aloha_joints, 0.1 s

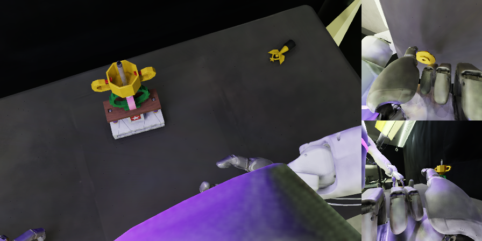R joints 86 -56 -51 105 61 46 -18, 289 -82 184, 40 69 61, 43 -72 54, 37, tips -32 -73 202, -27 -116 199, -14 -76 99, 6 -79 90, 22 -88 79. L joints 146 -71 -102 104 -102 -23 23, 292 318 68, -12 -22 -97, 87 -49 1, 61, tips -52 63 199, -50 136 200, -18 73 100, 1 74 93, 22 80 85. Camera 187 29 789, 35 -14 -93, -37 -93 0
[2.541, -1.247, -1.782, 1.820, -1.782, -0.397, 0.407, 0.64, -0.052, 0.063, 0.199, -0.050, 0.136, 0.200, -0.018, 0.073, 0.100, 0.001, 0.074, 0.093, 0.022, 0.080, 0.085, 1.503, -0.979, -0.895, 1.838, 1.059, 0.798, -0.316, 0.39, -0.032, -0.073, 0.202, -0.027, -0.116, 0.199, -0.014, -0.076, 0.099, 0.006, -0.079, 0.090, 0.022, -0.088, 0.079]

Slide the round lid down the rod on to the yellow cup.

[2.528, -1.234, -1.755, 1.821, -1.787, -0.393, 0.405, 0.19, -0.052, 0.063, 0.199, -0.050, 0.136, 0.200, -0.018, 0.073, 0.100, 0.001, 0.074, 0.093, 0.022, 0.080, 0.085, 1.503, -0.979, -0.895, 1.838, 1.059, 0.798, -0.316, 0.41, -0.032, -0.073, 0.202, -0.027, -0.115, 0.199, -0.014, -0.076, 0.099, 0.006, -0.079, 0.090, 0.022, -0.088, 0.079]
